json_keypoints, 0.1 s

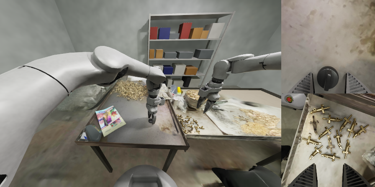R 518 -453 112, 0 0 -100, 96 29 0, 49. L 495 -58 21, -1 0 -100, -94 -35 1, 60. Base. Camera 49 25 573, 84 0 -54, 0 -100 -1
{"right": {"points": [518.2, -453.1, 231.7, 484.4, -462.9, 111.8, 550.9, -442.9, 111.6]}, "left": {"points": [496.7, -57.5, 141.3, 457.9, -71.4, 21.8, 532.8, -43.7, 20.9]}, "base": [0.0, 0.0, 0.000]}

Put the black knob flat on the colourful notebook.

{"right": {"points": [518.2, -453.0, 231.9, 484.3, -463.0, 112.0, 551.3, -442.8, 111.8]}, "left": {"points": [497.0, -56.5, 139.8, 475.2, -64.1, 20.0, 517.1, -48.8, 19.7]}}
